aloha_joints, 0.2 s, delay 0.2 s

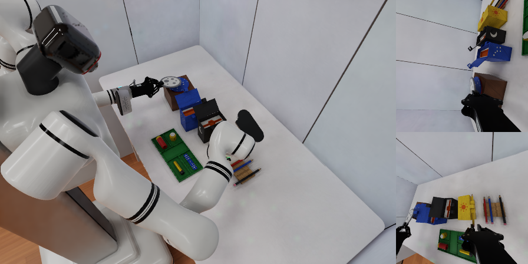R joints 27 95 -103 -88 -118 -74 204, 372 -136 115, 23 43 -87, 6 -90 -43, 15. L joints 31 -115 125 76 153 -38 -91, 347 261 135, 99 0 -14, -14 -14 -98, 4. Camera 66 -501 847, 31 52 -80, 85 -52 0
[0.533, -2.006, 2.173, 1.320, 2.678, -0.667, -1.584, 0.06, 0.472, 1.651, -1.794, -1.539, -2.054, -1.283, 3.568, 0.23]

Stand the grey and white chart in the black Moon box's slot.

[0.663, -2.257, 2.091, 1.729, 2.201, -0.199, -1.114, 0.00, 0.472, 1.651, -1.794, -1.539, -2.054, -1.283, 3.568, 0.21]
